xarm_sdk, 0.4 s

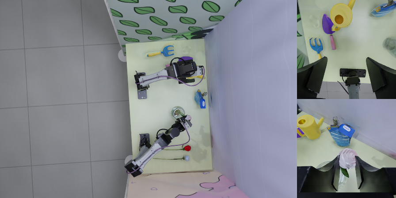R 292 -16 247, 81 52 -26, 54 -84 1, 31. L 274 279 312, 50 3 -86, 3 -100 -1, 87. Camera -18 110 2007, 3 1 -100, 100 -6 3
right.set_servo_cartesian([292.1, -16.5, 246.6, 178.6, -75.0, 34.4])
right.set_gripper_position(300)
left.set_servo_cartesian([273.7, 279.4, 311.6, -179.0, -30.1, 1.1])
left.set_gripper_position(850)

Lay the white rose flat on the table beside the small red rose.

right.set_servo_cartesian([299.5, -23.8, 310.3, 180.5, -74.3, 32.9])
right.set_gripper_position(235)
left.set_servo_cartesian([273.5, 279.2, 311.7, -179.1, -30.1, 1.1])
